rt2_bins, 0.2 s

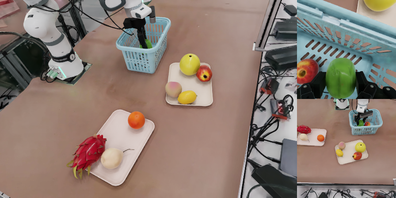R 418 203 119, 15 3 -99, 41 -91 4, 55. Camera 860 -604 732, -34 56 -75, 91 40 -11

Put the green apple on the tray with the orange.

0 130 122 163 129 129 132 199
